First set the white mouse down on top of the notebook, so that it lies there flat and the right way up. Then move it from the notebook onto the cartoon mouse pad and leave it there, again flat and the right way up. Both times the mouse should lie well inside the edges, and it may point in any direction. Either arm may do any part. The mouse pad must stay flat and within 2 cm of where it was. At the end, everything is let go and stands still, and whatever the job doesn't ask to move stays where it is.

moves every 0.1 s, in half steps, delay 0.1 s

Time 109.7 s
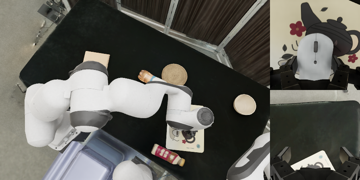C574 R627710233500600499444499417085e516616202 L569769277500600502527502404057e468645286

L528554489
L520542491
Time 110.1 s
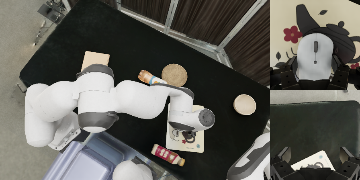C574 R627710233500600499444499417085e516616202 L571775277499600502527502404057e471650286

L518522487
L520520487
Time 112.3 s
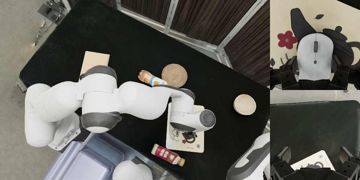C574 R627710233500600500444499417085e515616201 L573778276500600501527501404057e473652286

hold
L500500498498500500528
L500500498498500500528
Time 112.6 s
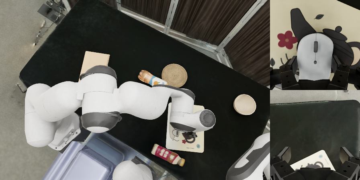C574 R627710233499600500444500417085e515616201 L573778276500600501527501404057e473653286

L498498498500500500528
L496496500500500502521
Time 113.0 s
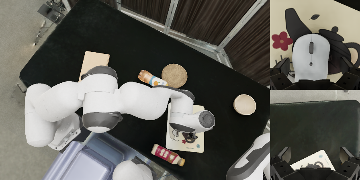C574 R627710233500600500444500417085e515616201 L574779274501600499526499404085e474653286

L492402512
L484368513
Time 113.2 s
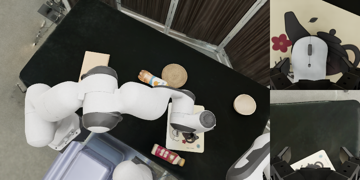C574 R627710233500600500444500417085e515616201 L576777274502600499526498404085e473653286

L477360515502500506500
L471362517502500506500
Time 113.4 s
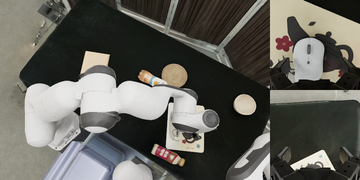C574 R627710233500600500444500417085e515616201 L577770273503600499527498404085e472650286

L467402517504500508500
L464442515504500508500
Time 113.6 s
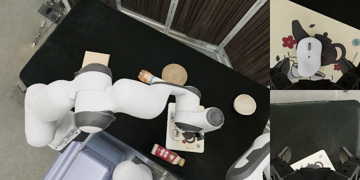C574 R627710233500600500444500417085e515616201 L578761274503600499527498404085e469647286

L464472513502502508500
L464486511502502508500
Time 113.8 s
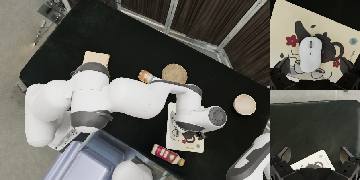C574 R627710233500600500444500417085e515616201 L578757274503600499527498404085e468645286

L464488511502502508500
L468486513502500508500
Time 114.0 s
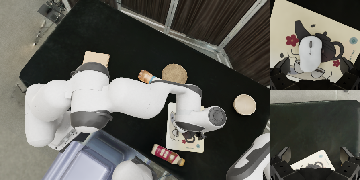C574 R627710233500600500444500417085e515616201 L577757274503600499527498404085e467645286

L470482511502500506500
L478482511
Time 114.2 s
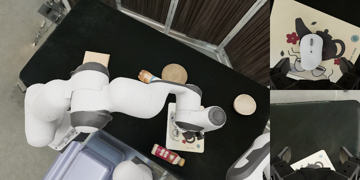C574 R627710233500600500444500417085e515616201 L576758274501600499527499404085e467644286

L484484507
L490490504
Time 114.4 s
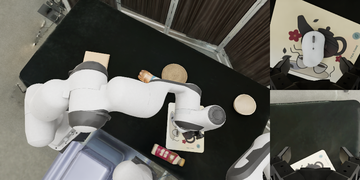C574 R627710233500600500444500417085e515616201 L574756275500600499527499404085e466643286

L496498502
hold
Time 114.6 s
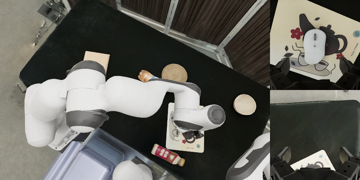C574 R627710233500600500444500417085e515616201 L573755275500600500527500404085e465642286

L504506500
L506506498
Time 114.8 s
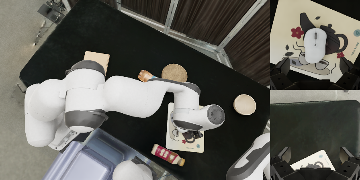C574 R627710233500600500444500417085e515616201 L572755276500600500527500404085e465641286

L508504498
L508504496
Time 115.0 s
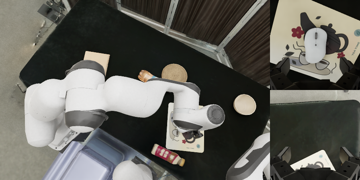C574 R627710233500600500444500417085e515616201 L572755276500600500527500404085e465641286

L508504496
L508504498
L508504498
L508504498
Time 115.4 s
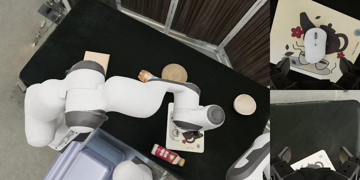C574 R627710233500600500444500417085e515616201 L572755275500600500527500404085e465642285

L508504500
L508502500
L508502500
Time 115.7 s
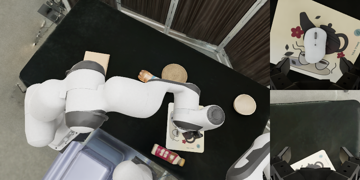C574 R627710233500600500444500417085e515616201 L572755275499600500527500404085e465642285

L508500500
L506500498
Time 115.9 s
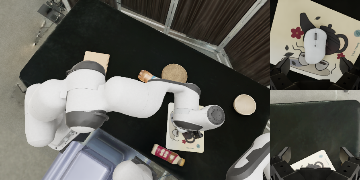C574 R627710233500600500444500417085e515616201 L573755275500600500527500404085e465642285

hold
hold
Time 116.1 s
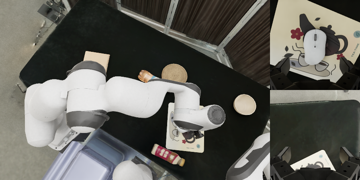C574 R627710233500600500444500417085e515616201 L573755275500600500527500404085e465642285

hold
hold
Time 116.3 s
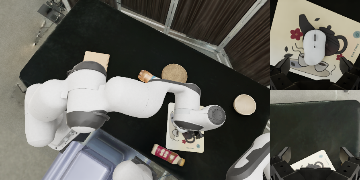C574 R627710233500600500444500417085e515616201 L573755275500600500527500404085e465642285

hold
hold
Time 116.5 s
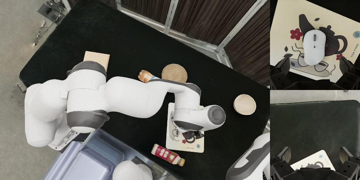C574 R627710233500600500444500417085e515616201 L573755275500600500527500404085e465642285

hold
hold
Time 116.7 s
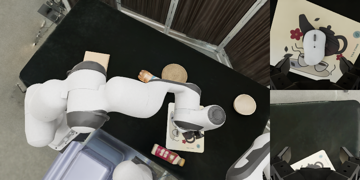C574 R627710233500600500444500417085e515616201 L573755275500600500527500404085e465642285

hold
hold
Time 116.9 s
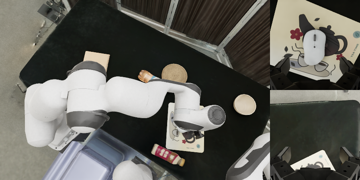C574 R627710233500600500444500417085e515616201 L573755275500600500527500404085e465642285

hold
hold
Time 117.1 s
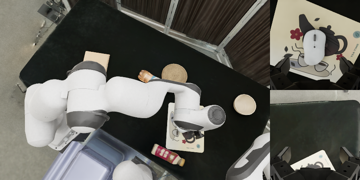C574 R627710233500600500444500417085e515616201 L573755275500600500527500404085e465642285

hold
hold
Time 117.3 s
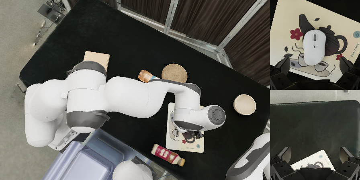C574 R627710233500600500444500417085e515616201 L573755275500600500527500404085e465642285

done
